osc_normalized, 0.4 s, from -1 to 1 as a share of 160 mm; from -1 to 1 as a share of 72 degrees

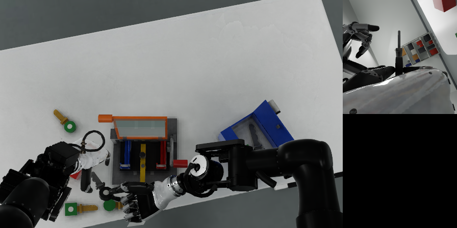R 283 149 173, 39 92 4, -42 22 -88, 11, tips -19 120 199, -21 159 219, -32 110 174, -53 115 167, -72 125 156. L 326 168 202, -56 -3 -83, 70 -55 -46, 77, tips 28 98 189, 29 205 194, 39 126 148, 60 131 142, 81 134 135. Camera 170 16 1276, 25 -6 -97, -24 -97 0

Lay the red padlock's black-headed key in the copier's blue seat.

[0.001, -0.003, 0.003, 0.002, -0.001, -0.002, 1.00, 0.000, 0.000, 0.000, 0.000, 0.000, 0.000, 0.000, 0.000, 0.000, 0.000, 0.000, 0.000, 0.000, 0.000, 0.000, -0.129, -0.035, -0.061, -0.011, 0.016, -0.061, -0.94, 0.000, 0.000, 0.000, 0.000, 0.000, 0.000, 0.000, 0.000, 0.000, 0.000, 0.000, 0.000, 0.000, 0.000, 0.000]
